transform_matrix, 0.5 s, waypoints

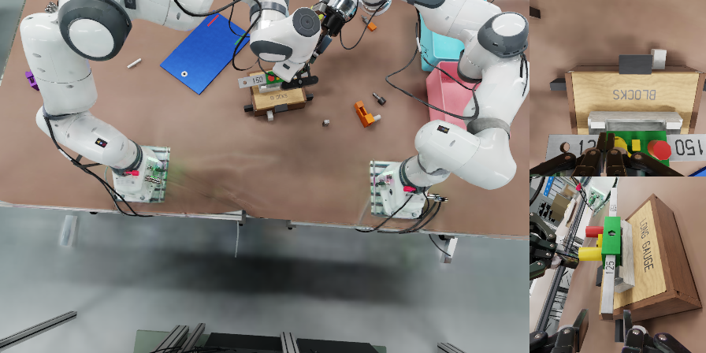R 426 -134 137, -75 48 -46, 59 16 -79, 37. L 329 -50 166, 20 3 -98, -25 97 -3, 1. Camera -246 9 1035, 22 1 -98, 6 -100 0
right matrix: 0.303 0.594 -0.745 0.426 0.863 0.161 0.479 -0.134 0.404 -0.788 -0.464 0.137; gripper: 0.037
left matrix: -0.946 -0.253 0.204 0.329 -0.254 0.967 0.025 -0.050 -0.204 -0.028 -0.979 0.166; gripper: 0.001

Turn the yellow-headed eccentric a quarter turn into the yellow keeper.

right matrix: 0.319 0.595 -0.738 0.401 0.858 0.149 0.491 -0.116 0.402 -0.790 -0.463 0.123; gripper: 0.036
left matrix: -0.956 -0.237 0.171 0.325 -0.232 0.972 0.046 -0.037 -0.177 0.005 -0.984 0.152; gripper: 0.002
